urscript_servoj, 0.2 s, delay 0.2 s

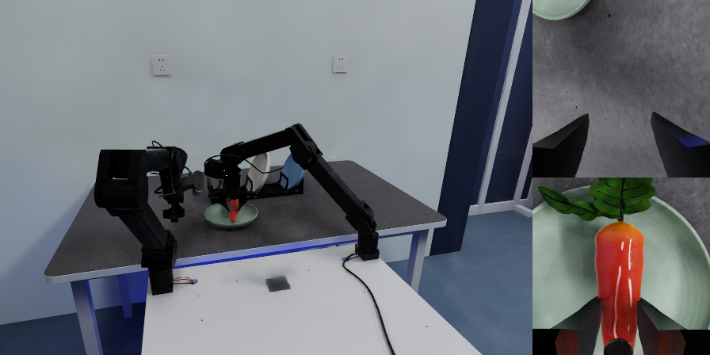R joints 53 135 114 -61 19 65, 343 47 43, 32 -9 -94, -25 -97 1, 27. L joints -19 53 40 -51 -7 78, 216 256 115, 45 -3 -89, -89 7 -45, 54. Camera -829 246 594, 91 -25 -34, -26 -96 0
servoj([0.9269, 2.3625, 1.9931, -1.0665, 0.3283, 1.1364]) # right
rq_move(180) # right
servoj([-0.3291, 0.9209, 0.7010, -0.8821, -0.1231, 1.3537]) # left
rq_move(106) # left

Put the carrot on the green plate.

servoj([0.9356, 2.3648, 1.9515, -1.0215, 0.3298, 1.1465]) # right
rq_move(255) # right
rq_move(105) # left
